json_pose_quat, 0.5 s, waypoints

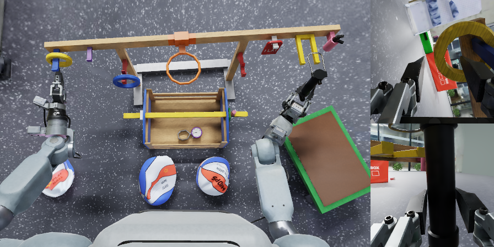R 506 -462 345, 80 -57 17, -59 -80 11, 34. L 563 471 345, 100 7 1, 1 -26 97, 42. Camera 155 -8 1213, 24 1 -97, 0 -100 -1
{"right": {"position": [0.506, -0.462, 0.345], "rotation": [0.274, 0.624, -0.162, 0.714], "gripper": 0.034}, "left": {"position": [0.563, 0.471, 0.345], "rotation": [0.411, 0.545, 0.448, 0.577], "gripper": 0.042}}

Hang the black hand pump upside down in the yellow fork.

{"right": {"position": [0.530, -0.454, 0.334], "rotation": [0.247, 0.616, -0.187, 0.725], "gripper": 0.021}, "left": {"position": [0.562, 0.471, 0.346]}}
